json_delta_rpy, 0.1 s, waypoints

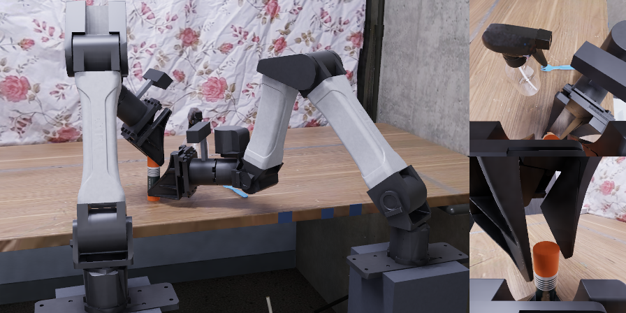R 419 102 20, 51 86 -6, 86 -51 0, 24. L 421 100 92, 11 -70 -70, -99 -16 1, 48. Camera -797 310 430, 92 -29 -26, -30 -95 0

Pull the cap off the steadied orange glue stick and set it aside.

{"right": {"position": {"x": 2.0, "y": 3.3, "z": 11.6}, "rotation": {"roll": 1.3, "pitch": -0.8, "yaw": 0.7}, "grip": 0.00}, "left": {"position": {"x": -0.7, "y": 0.0, "z": -1.3}, "rotation": {"roll": 0.0, "pitch": 0.4, "yaw": 0.0}}}
